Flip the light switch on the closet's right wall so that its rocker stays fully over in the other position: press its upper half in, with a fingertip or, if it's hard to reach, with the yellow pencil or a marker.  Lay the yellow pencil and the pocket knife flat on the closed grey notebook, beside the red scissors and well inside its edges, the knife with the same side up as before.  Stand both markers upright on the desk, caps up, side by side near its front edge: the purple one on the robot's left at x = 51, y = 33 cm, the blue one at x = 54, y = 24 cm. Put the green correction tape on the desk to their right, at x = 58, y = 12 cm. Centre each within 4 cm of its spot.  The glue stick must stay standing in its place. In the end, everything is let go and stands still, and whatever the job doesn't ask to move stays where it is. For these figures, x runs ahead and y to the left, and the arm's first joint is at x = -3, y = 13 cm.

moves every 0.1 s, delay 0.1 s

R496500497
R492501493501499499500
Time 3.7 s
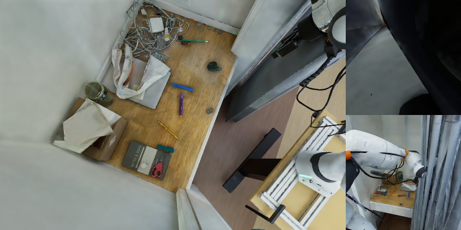C579 R596690352464593494440472425088e671602251

R481502484502498498500
R471503475503498497500
R475503478503499497500
R474504476504499497500
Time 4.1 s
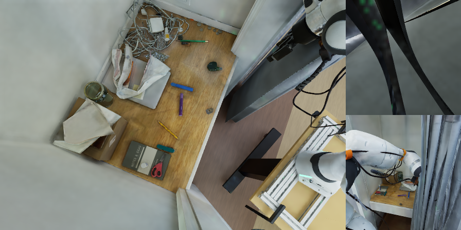C579 R590691348466594494442473423088e670602251

R474504474505498497500
R472504471506498497500
R469505468506498497500
R467506466506498497500
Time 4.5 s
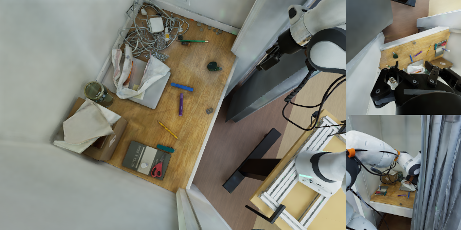C579 R579693339469595496444478420088e669601249

R468507467506498497500
R468508468506498497500
R469509469506498497500
R468509470506498497500
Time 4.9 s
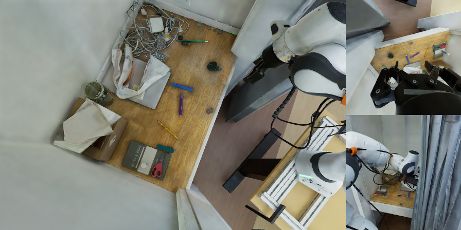C579 R570696330472596498446483417088e667601248

R468511471506498497500
R467513472506498497500
R466515473506498496500
R466518474505498496500
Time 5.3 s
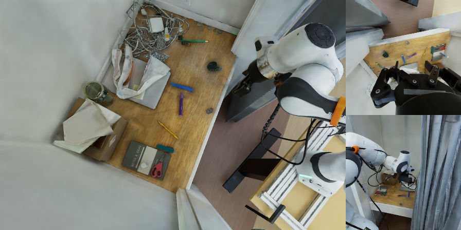C579 R560698320475597502449489415088e665601248

R466519475505498496500
R468518479505498497500
R474514486504499498500
R477512490504500498500
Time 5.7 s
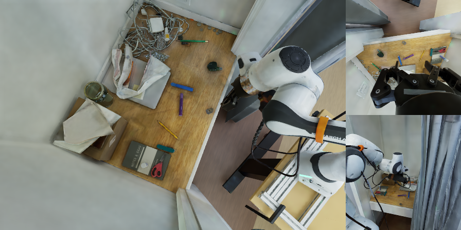C579 R550704310479598505452495412088e659601249

R481510494503500499500
R482509495503500499500
R484508495503500499500
R486506496
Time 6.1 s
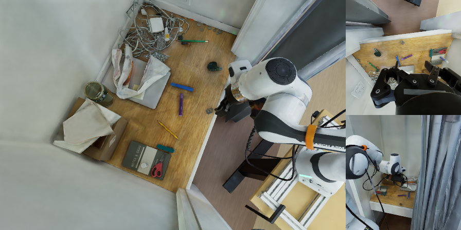C579 R546708307481598507453497412088e656602250

R487505497
R490503500
R491503500502500500500
R491504500
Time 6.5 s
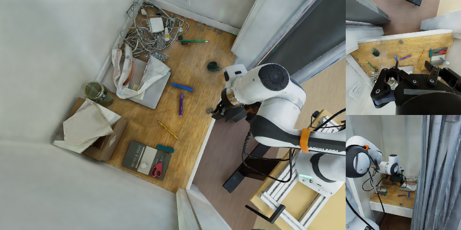C579 R544709305481598507453498411088e654602251

R490505499
R491504499502500500500
R492502501
R494501502
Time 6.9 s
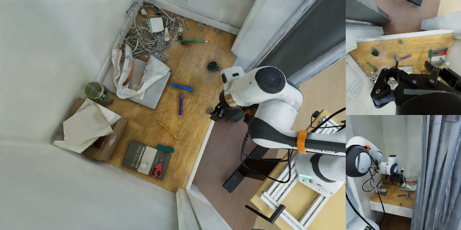C579 R542711304482598508455499411088e653602251

R495499503
R495499503
R496499503
R496499502
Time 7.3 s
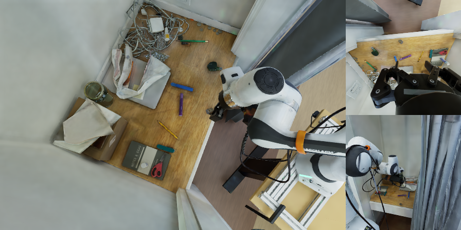C579 R542711305482598509454499411088e652602251

R497500501
hold
hold
hold
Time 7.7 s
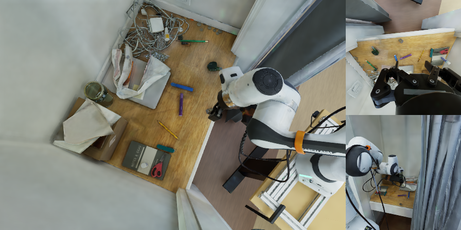C579 R541711305481598509454500411088e652602252

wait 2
R498501495501501500500
R495503491
R488509480502503502500
R483515470502504503500
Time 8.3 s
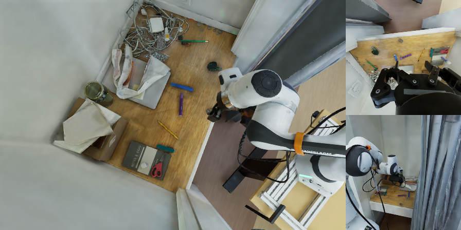C579 R539711303481598511453501412088e651602251

R486516473501503503500
R487521471501503503481
R487524472502504503481
R486527470503505503483
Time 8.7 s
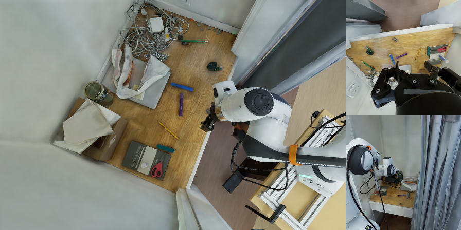C579 R533716294478597513450501414075e648603252

R490521476502504502494
R489524476501504503484
R488526478502504503484
R485531476502505504486
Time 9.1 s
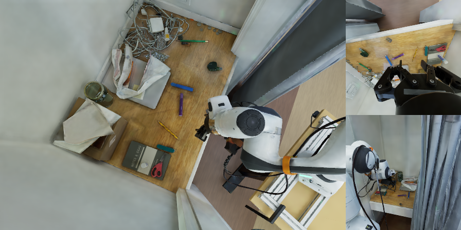C579 R528722286476596517446501416056e643604252

R490526481501503503500
R488529482501504503500
R487531485501504503500
R483535484502505503500
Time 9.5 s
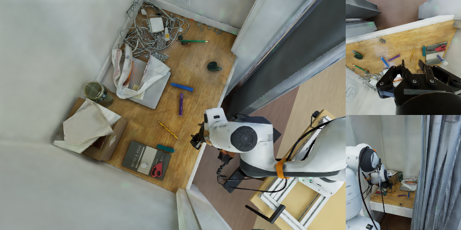C579 R524731280473594520443501417053e636606254

R486528489501504502500
R482531492501504502500
R479533496502505503500
R478535498503505504500
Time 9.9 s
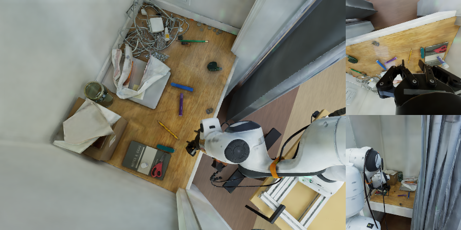C579 R519740275471593522440501420053e628610256

R482531499502504503500
R483529501502504502500
R484523503502503502500
R485519505502503502500
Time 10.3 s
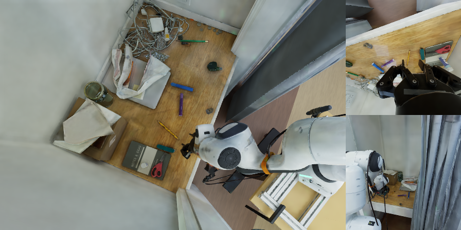C579 R515749273469592525438500422053e620615256

R488516505502502502500
R490514505501502502500
R492511506
R494507506
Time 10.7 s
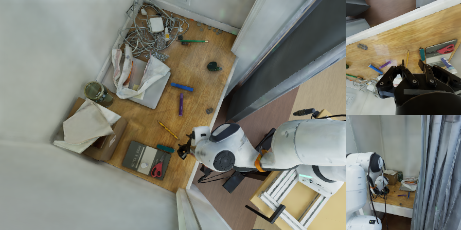C579 R512754273468591526436500423053e615618256

R495506506501501501500
R495506506502502501500
R495507506
R495507505
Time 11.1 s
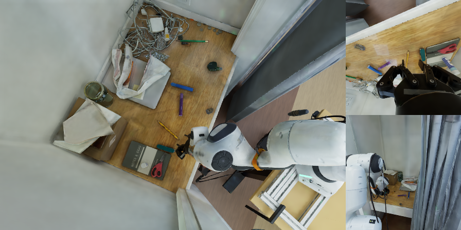C579 R511756273468591527435500424053e612620256

R497505505
R498503506
R499500506
R500499506
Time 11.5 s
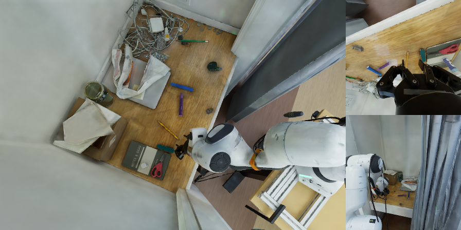C579 R510758273468591527435500424053e611621255

R500498505
R500499505
R500499504
R500499503
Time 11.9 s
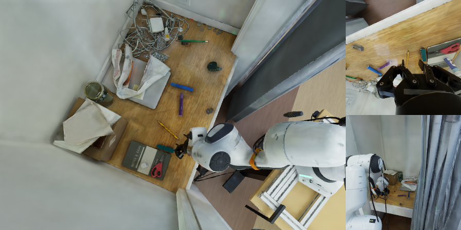C579 R510757274468591528435500424053e611621255

hold
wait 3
R499504501
R497508503
R492520507500501500490
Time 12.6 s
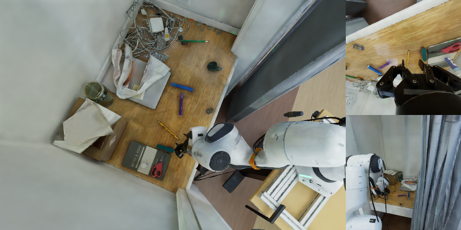C579 R509758274468590528435500424053e610622255

R487531510500501500490
R484538512500501500490
R482542512
R483538510
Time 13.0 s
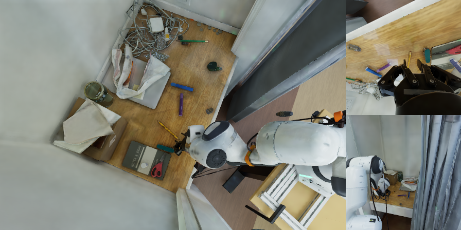C579 R507766278468591529434501425041e605627255

R484532509
R487521506
R490513504
R493507502
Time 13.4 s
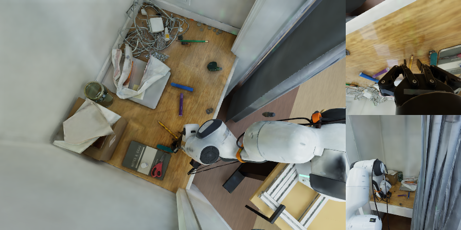C579 R504773280469591528434501425041e600633256

R495504501
R497503501
R498503500
R499502500
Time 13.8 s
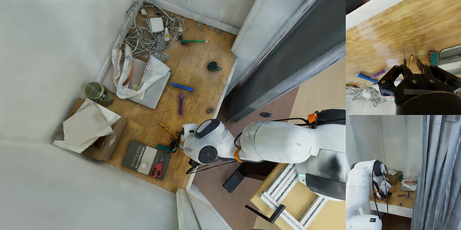C579 R503774280468590529434501425041e598635256

R499502500
R499502500500501500460
R500502500500501500460
R500502500500500500463
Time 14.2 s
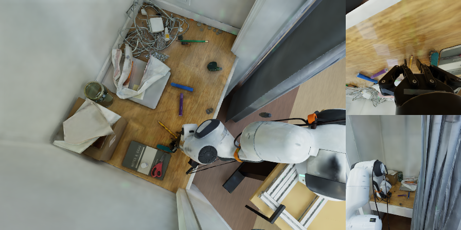C579 R503775280468590529434501425028e598635256

R500501500500500500473
R500500501500500500483
R500500501500500500493
R500500500500500500495
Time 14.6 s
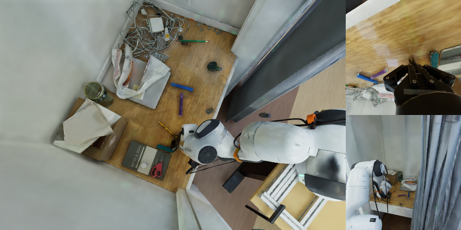C579 R503775280468590529434501425007e598635256

R500500500500500500495
R500500500500500500495
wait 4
R500496500
R500492500
R503479506
R506466511
R515454526
R524447537
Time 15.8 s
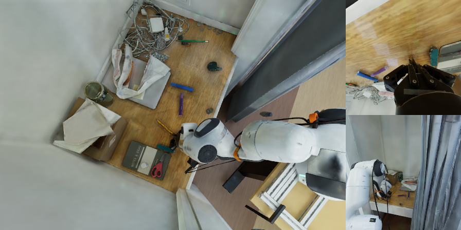C579 R501771282467590529434500425007e600633257

R533452543499498497494
R537460543499498497494
R538469539499497496494
R536475535499497497494
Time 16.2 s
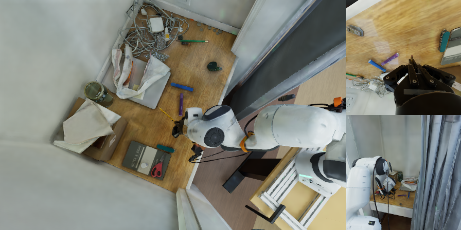C579 R505759296466589529434499425007e607626263

R534478532498496497494
R532479532498496498494
R525483520498497498494
R524483521499497499494
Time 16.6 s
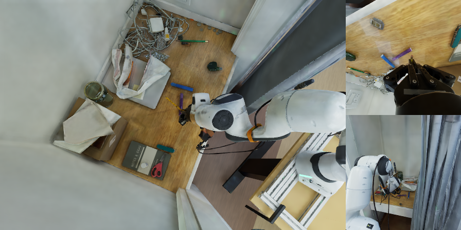C579 R513754309467590529435500424007e614622269

R524483522499496499494
R526482528499496499494
R522484521499496499494
R524483524499497499494
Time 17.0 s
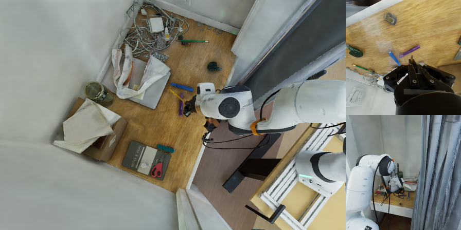C579 R518751320466590528437501422007e619621274

R524483525498496499494
R526481529498496499494
R522484521499496499494
R524483523500497498494
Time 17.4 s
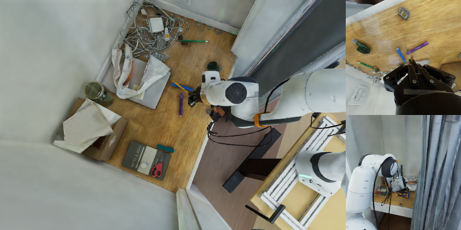C579 R522748328466590527438500421007e623620278

R524482523499496498494
R525480526499496498494
R523483520499497498494
R523484519500497497494
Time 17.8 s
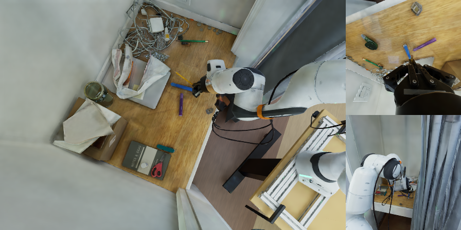C579 R526743339464590526440499420007e629619282

R521485514499497497494
R519484512499497496494
R518484511499497497494
R516485509500497497494
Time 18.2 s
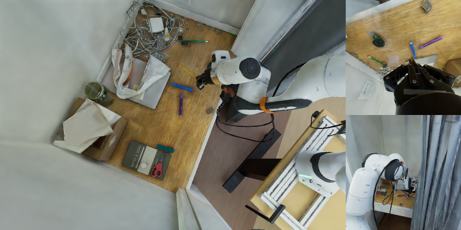C579 R530741345464590525441499419007e633618284

R514487507499497497494
R511490502499498497494
R512489504499498497494
R512486507499497497494
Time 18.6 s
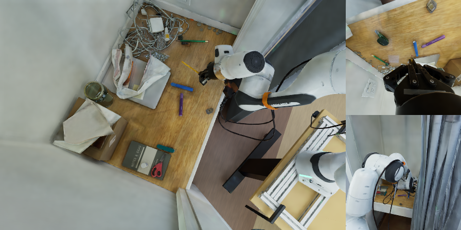C579 R532739348464590525441499419007e635617285

R511487505499497497494
R510489502500498497494
R508492498500498497494
R507494495499498497494
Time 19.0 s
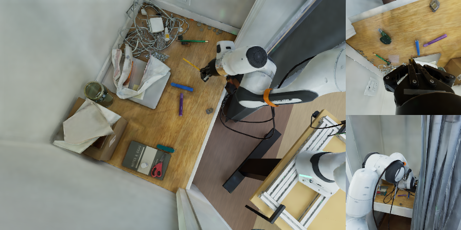C579 R533737351463590525442499419007e636617286

R507495494499498497494
R507495495499498497494
R506494496
R506495497
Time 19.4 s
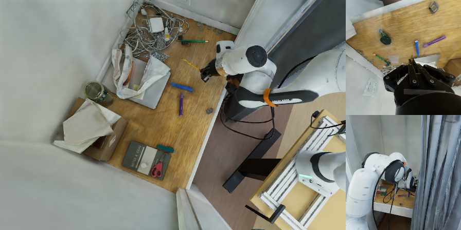C579 R534736350465590524443500418007e637616285

R505498497
R504500498
R502502498
R500502499
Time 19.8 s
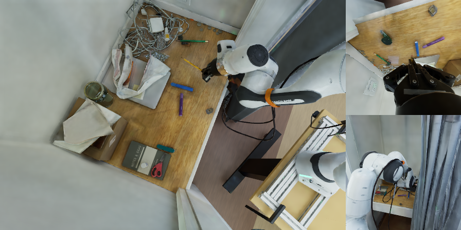C579 R535735350466591524443500418007e638615284

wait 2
R498500501
R498500501
R498500501
R498500501
R498500501
R498500501
R498500501
R496499503500502502494
R494498506500504503494
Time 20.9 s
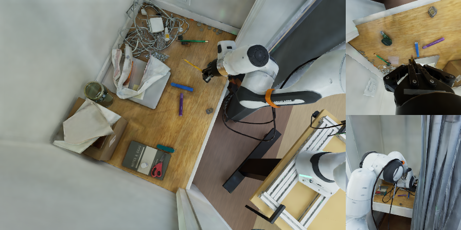C579 R535735349466591524443500418007e638615284

R489497512498508506494
R485496519497513508494
R478496526496517511494
R472498531496520513494
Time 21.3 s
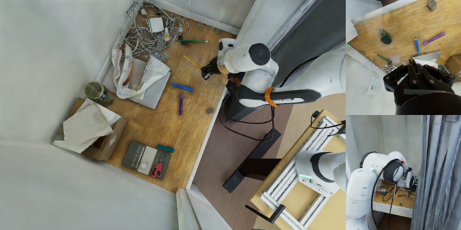C579 R533733353462589526436495423007e637616285

R469501534495522514494
R467503535494523515494
R467504537494523515494
R467505538494523515494
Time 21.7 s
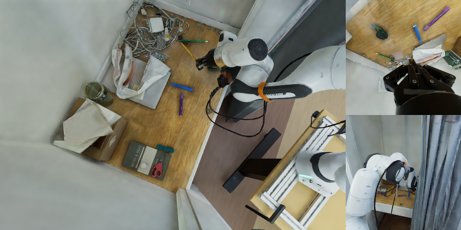C579 R526731362456584531423481439007e633620287

R467506539494523515494
R467506539495523515494
R467507539495523515494
R468508539495523515494
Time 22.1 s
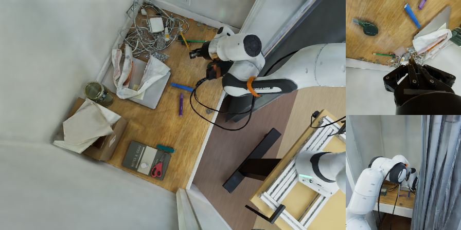C579 R519730373451579537415467459007e626625290

R468508539495523515494
R469509540495523515494
R469509541495523515494
R469509541496523515494
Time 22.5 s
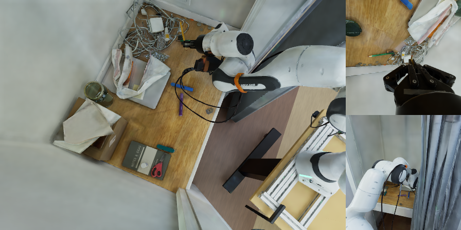C579 R512730383449574544414452482007e618632291

R470509542496523516494
R470509542496523516494
R471509542496522515494
R472509544497522515494
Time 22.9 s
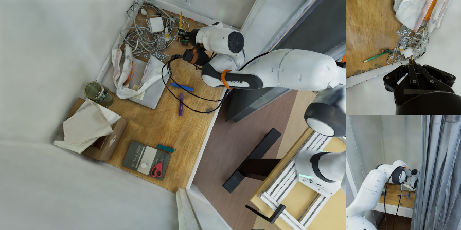C579 R507730393450570551420441502007e611640291

R476509544498519513494
R478509544498516510494
R484510540498510507494
R489509537499506504494
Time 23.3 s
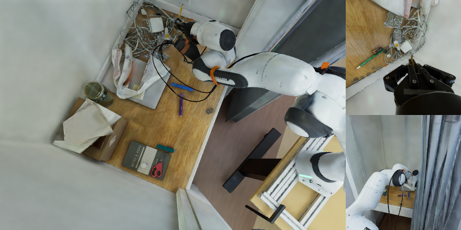C579 R503730407452564559431431519007e604652292

R491509526499503502494
R495509521
R496509517
R497509514
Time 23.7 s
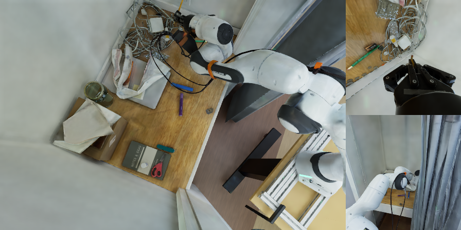C579 R503730414452563561432429520007e604658295

R497509512
R497510510
R497510508
R497511508
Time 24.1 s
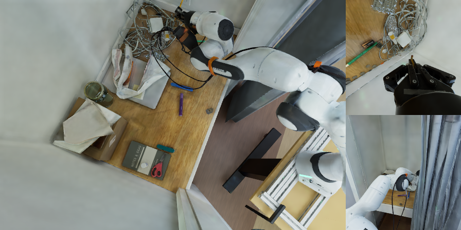C579 R504730418452563561433429521007e604660297

R497511507
R497511507
R498510507
R498510507
